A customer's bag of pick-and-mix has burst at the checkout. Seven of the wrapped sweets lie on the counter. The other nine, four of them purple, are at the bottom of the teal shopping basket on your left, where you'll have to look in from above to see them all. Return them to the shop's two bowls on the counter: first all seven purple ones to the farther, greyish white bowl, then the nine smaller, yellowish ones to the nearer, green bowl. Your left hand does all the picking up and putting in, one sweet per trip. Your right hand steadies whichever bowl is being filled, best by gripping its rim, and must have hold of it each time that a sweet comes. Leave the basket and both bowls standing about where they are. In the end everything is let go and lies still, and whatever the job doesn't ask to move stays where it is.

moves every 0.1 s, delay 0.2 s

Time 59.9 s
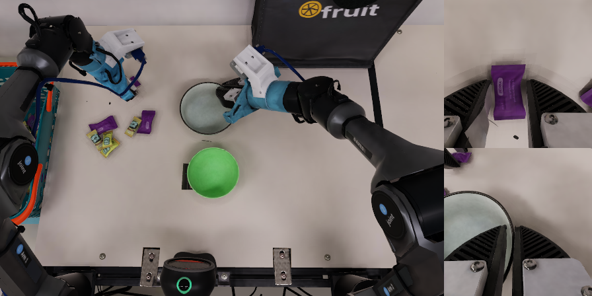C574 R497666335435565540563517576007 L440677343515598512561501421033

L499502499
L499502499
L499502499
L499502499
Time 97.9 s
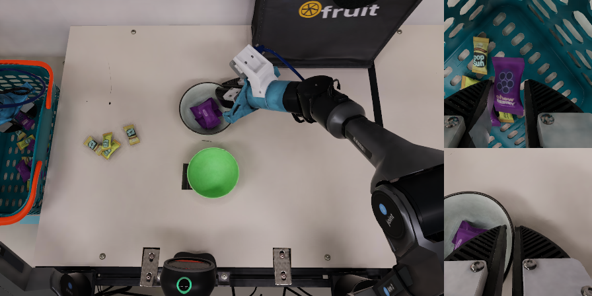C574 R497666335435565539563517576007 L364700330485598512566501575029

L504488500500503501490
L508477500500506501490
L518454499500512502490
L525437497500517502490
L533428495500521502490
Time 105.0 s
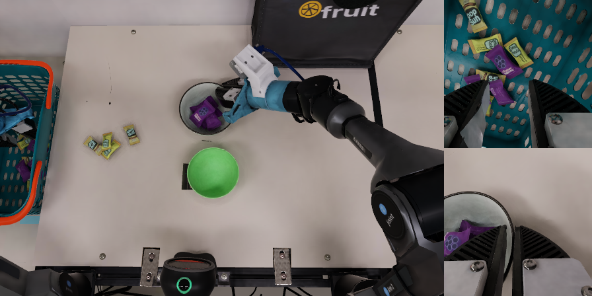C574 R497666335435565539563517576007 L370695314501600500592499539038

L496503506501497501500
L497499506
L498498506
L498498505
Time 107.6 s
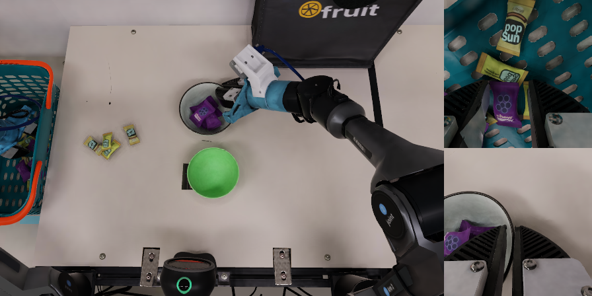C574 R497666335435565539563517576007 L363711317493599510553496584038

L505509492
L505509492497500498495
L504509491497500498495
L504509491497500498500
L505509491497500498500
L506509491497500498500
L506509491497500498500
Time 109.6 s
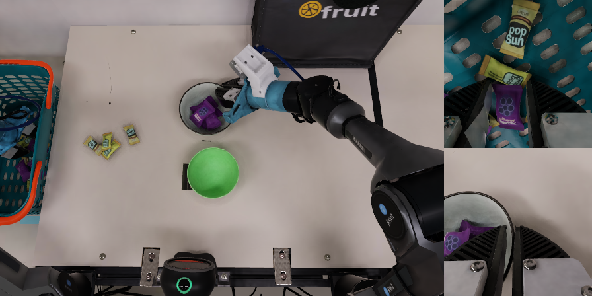C574 R497666335435565539563517576007 L362712317492599510552495585033

L504506493497501498500
L505506493498501498500
L505506494
L505505495498501499500
L506504495
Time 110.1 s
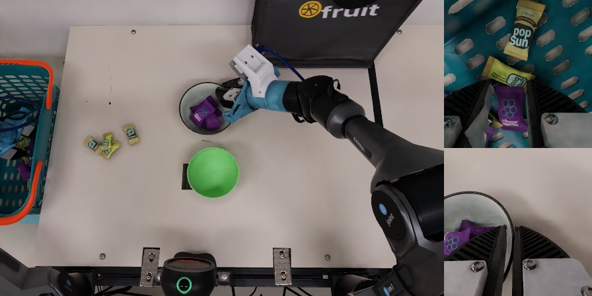C574 R497666335435565539563517576007 L362712316492599510552496585033

L506504495
L506504495
L505504494
L505504493
L505504493
L505504494
L505504494
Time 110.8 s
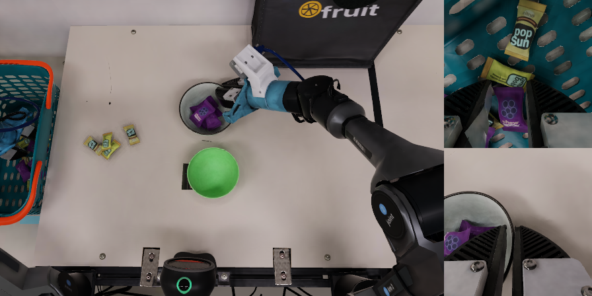C574 R497666335435565539563517576007 L361712316492599510552496585033

L503501497
L503501497
L503501497
L503501497
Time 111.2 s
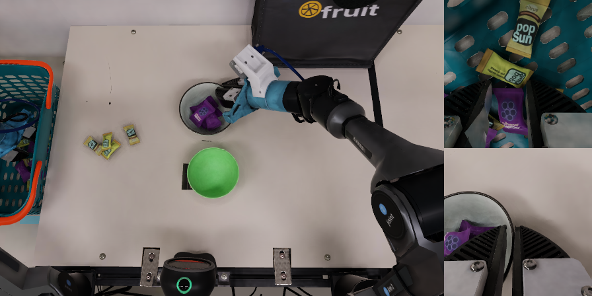C574 R497666335435565539563517576007 L362713315493599509552496585033

L503501497
L503501497499501499467
L503501497499501499467
L503501497499501499473
L503501497499500499473
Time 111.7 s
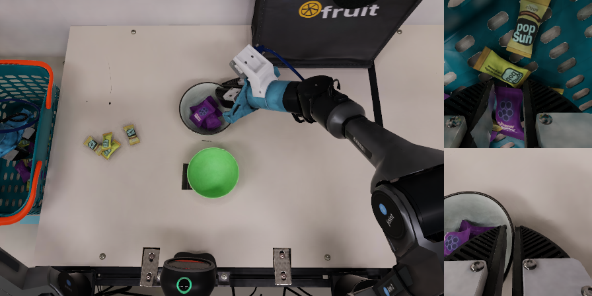C574 R497666335435565539563517576007 L362713315493599509553496585028

L503501497499500499473
L502501497
L502501498
L502500498
L502500498
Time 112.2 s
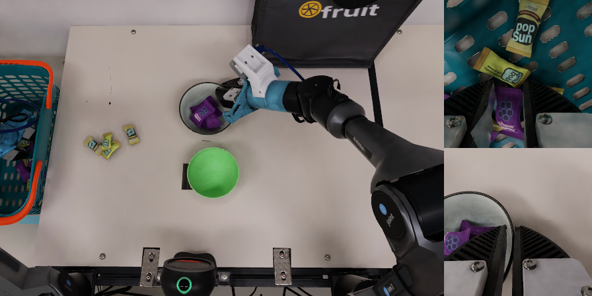C574 R497666335435565539563517576007 L362713315493599509553496584027

L501500499
L501501499
L501500499
L501500499
L502497500
L503493501
L505494503
L507494505
L508495507
L506497507
L504499507
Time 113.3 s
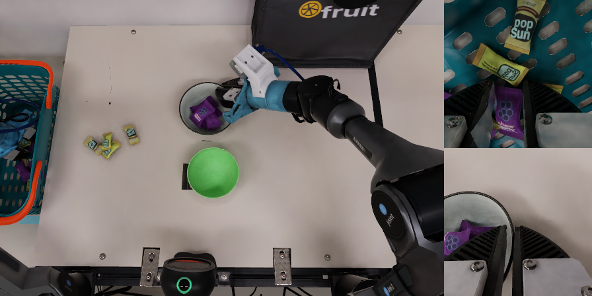C574 R497666335435565539563517576007 L363713315493599508554497584027

L503499507
L501498507
L501498506
L500498506
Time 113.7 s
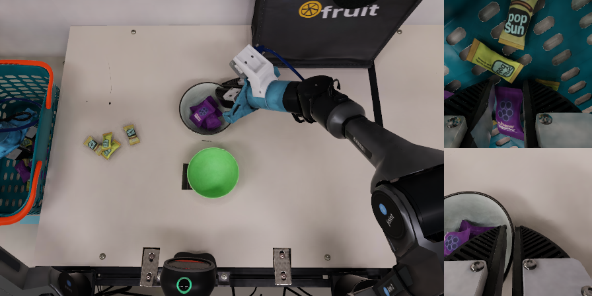C574 R497666335435565539563517576007 L364713316494600508554497584027

L500498506
L500498506
L500498506
L499498505
L499498504
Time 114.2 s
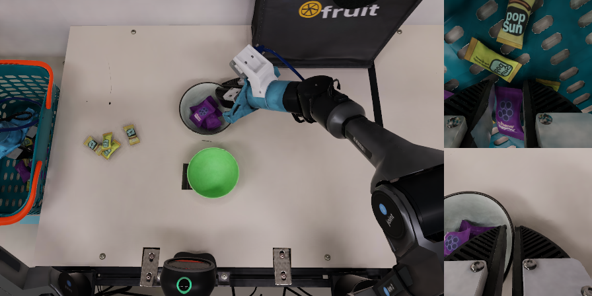C574 R497666335435565539563517576007 L365713316494600507553497585027

L498498503
L498498502
L498499501
L498499501
L499499501
L499499501
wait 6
L499500501500500500514
L499501501500500500513
L499501500500500500510
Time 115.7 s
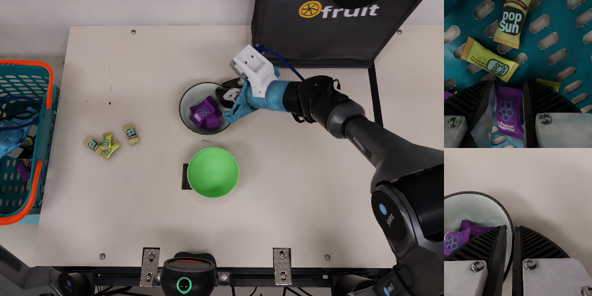C574 R497666335435565539563517576007 L365713316494600507553497585028

hold
hold
hold
hold
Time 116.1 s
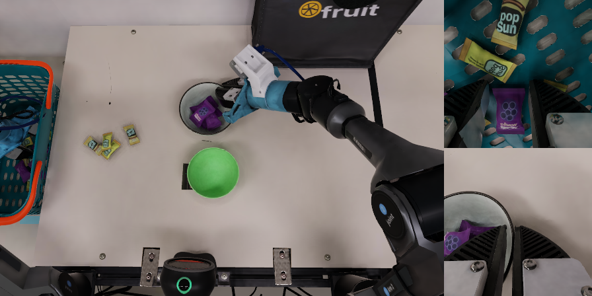C574 R497666335435565539563517576007 L365713317494600507553497584039

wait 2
L499501499500500500461
L499501500500500500461
L500501500500500500469
L500501500500500500468
L500500500500500500469
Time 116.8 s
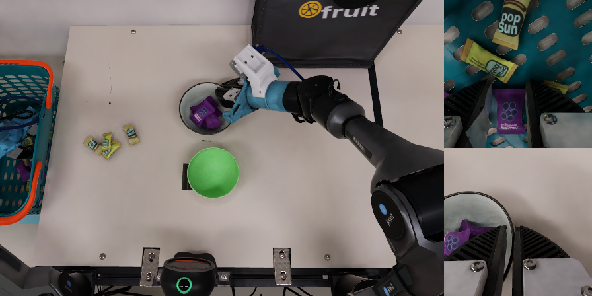C574 R497666335435565539563517576007 L365713317494600507553497585032

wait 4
L503489501501504500490
L505478501501509500490
L510455502501518500490
L515432504502525501490
L520416506504531501490
L525411506505534501490
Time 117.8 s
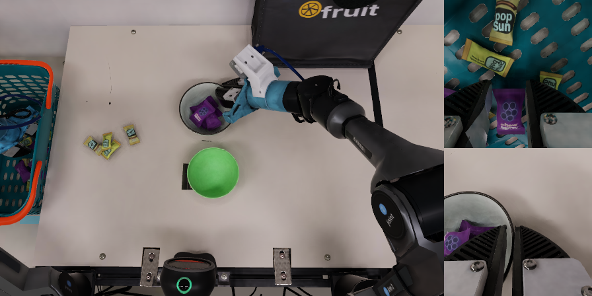C574 R497666335435565539563517576007 L366707317495600508563497578032

L531413504505535500490
L535414503505536500490
L542417505507537500490
L549420506508538500490
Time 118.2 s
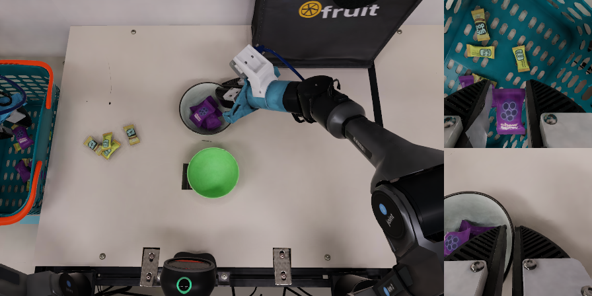C574 R497666335435565539563517576007 L372681319498599514587494550032

L561431506509537499490
L571440505510537498490
L580453504510535497490
L584463504510533496490
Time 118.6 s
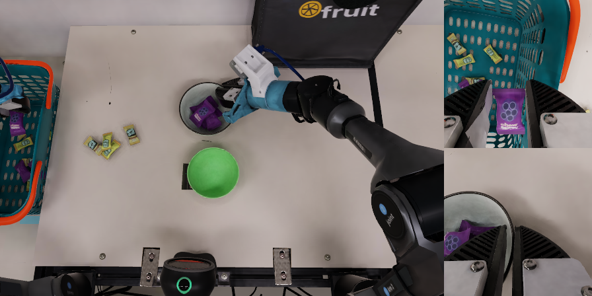C574 R497666335435565539563517576007 L388659321506598521599491510032

L587473501509531495490
L589479499509531495490
L589482498509530495490
L588483500509530495490
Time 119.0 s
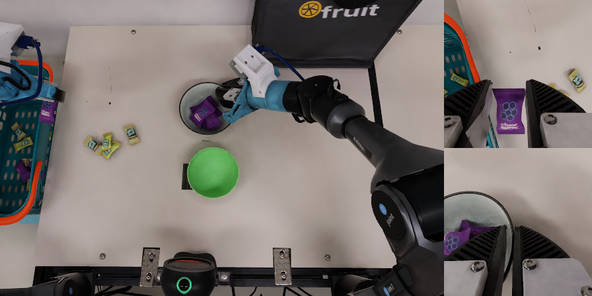C574 R497666335435565539563517576007 L414649324519595526595489472032

L587483502510529495490
L587483502510529494490
L587485505510529494490
L588487506510529494490
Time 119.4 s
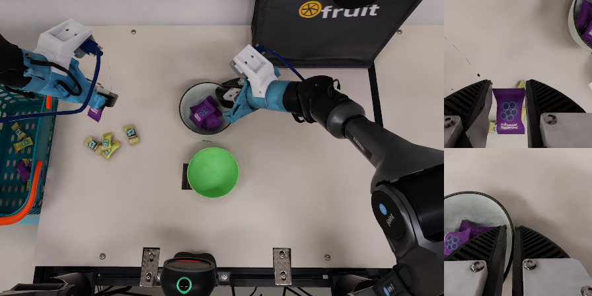C574 R497666335435565539563517576007 L442647323532592523580487441032

L587491505511530494490
L587494504512531494490
L576505502513533495490
L566514500514534496490
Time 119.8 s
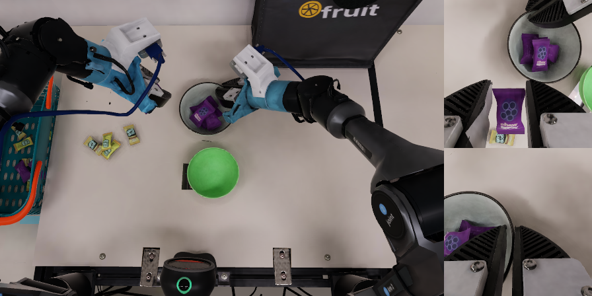C574 R497666335435565539563517576007 L470646325544588518555490417032

L544523500514532497490
L528529502514529498490
L513523504511522498490
L506517502508515499490
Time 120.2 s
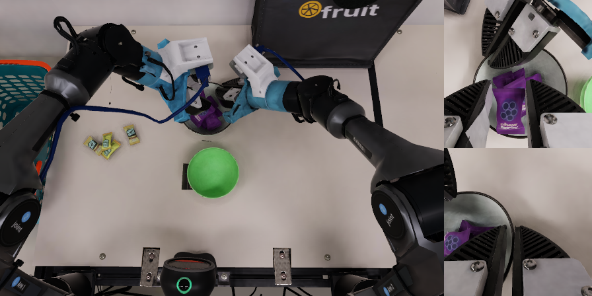C574 R497666335435565539563517576007 L489655326552585510520500402032

L503507500505508499490
L502498500503504499490
L500496501
L500496501
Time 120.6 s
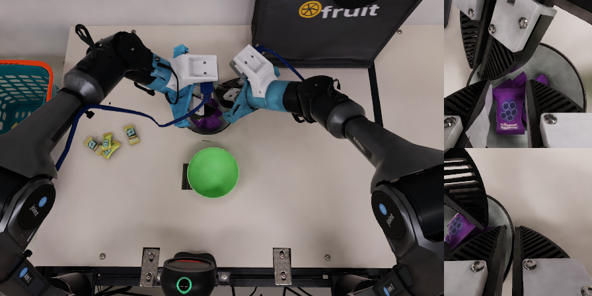C574 R497666335435565539563517576007 L491662326554584507503507400032

L500496501
L500496501
L500496501
L500496501
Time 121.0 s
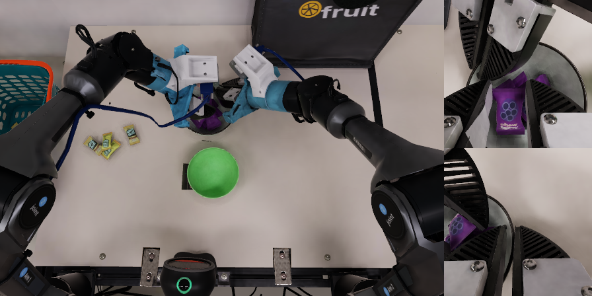C574 R497666335435565539563517576007 L492662326555584507502507400032

L500497501
L500497501
L500497501
L500497500
L500498500
L500498500
L500498500
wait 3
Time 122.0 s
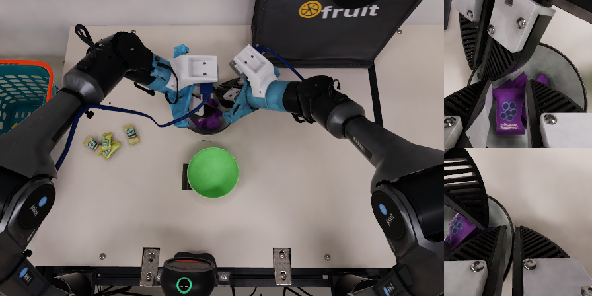C574 R497666335435565539563517576007 L492661326555583507502508400032

hold
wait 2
L500500499500500500514
L500500499500500500509
L500500499500500500507
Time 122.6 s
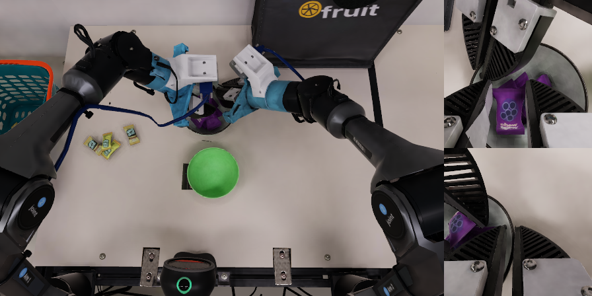C574 R497666335435565539563517576007 L491661326555583508502508400033

hold
hold
hold
L493491497498495500500
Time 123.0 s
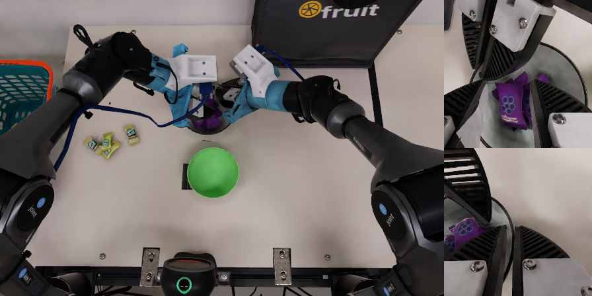C574 R497666335435565539563517576007 L491661326555583508502508400041

L484483494496490500500
L462473488493479500500
L443468484490471501500
L427474482489467502500
L419482483488465503500
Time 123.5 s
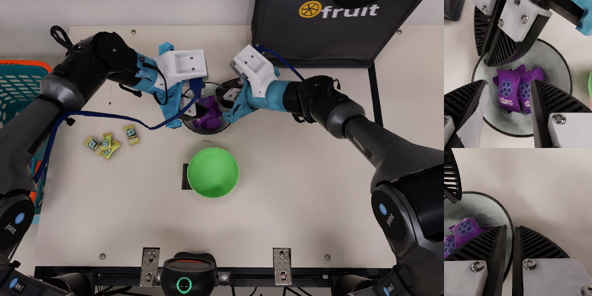C574 R497666335435565539563517576007 L484654324554583513517505402041

L415493482486466503500
L413499482486466503500
L413503483486466503500
L413505483486466503500
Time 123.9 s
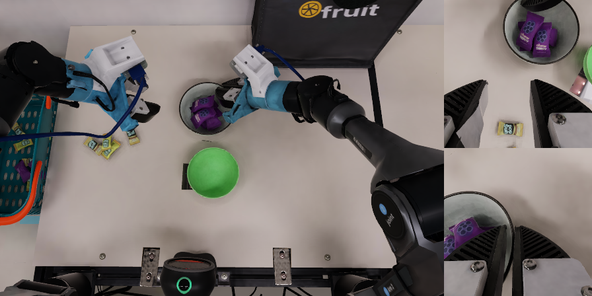C574 R497666335435565539563517576007 L457647320545586524554496416041

L414507483487466503500
L415508482487466503500
L415510481487466503500
L415511481487466503500
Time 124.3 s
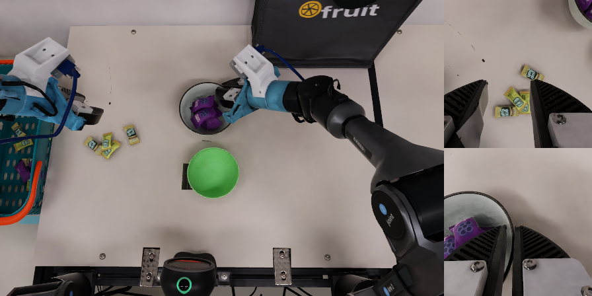C574 R497666335435565539563517576007 L428647316531591529583489445041

L416517481486466503500
L417524482486465502500
L424539483485465502500
L429550483485466502500
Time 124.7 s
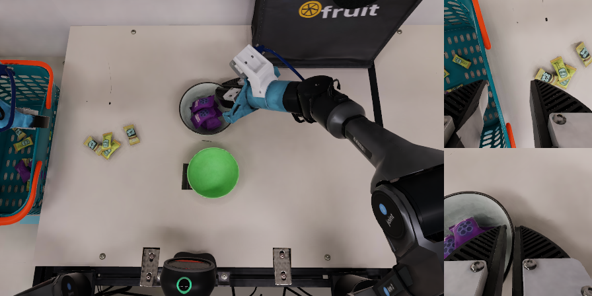C574 R497666335435565539563517576007 L400650310517595526598487483041

L438562485486467503500
L444569486487468504500
L453574485488470503500
L460576483488472503500
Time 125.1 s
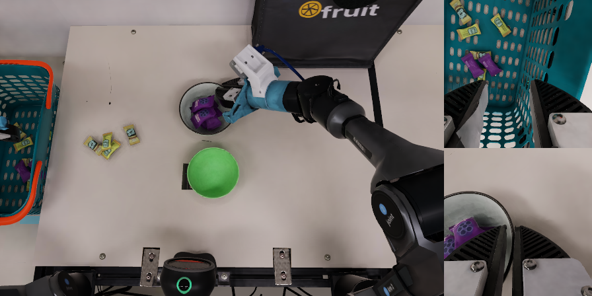C574 R497666335435565539563517576007 L378667304507599515597489523041

L469568484490477502500
L474559486492480502500
L481543490494486502500
L486532493496490502500
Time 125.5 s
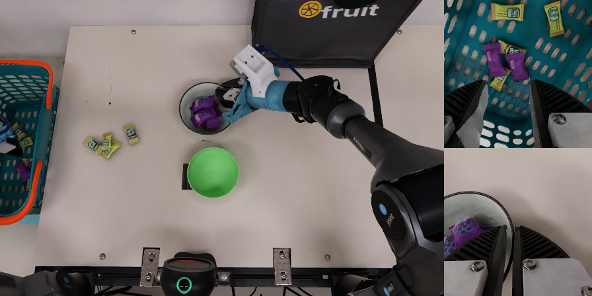C574 R497666335435565539563517576007 L366689299502600505586496551041

L491519496497494502500
L494510499498497501500
L496505499
L497504500
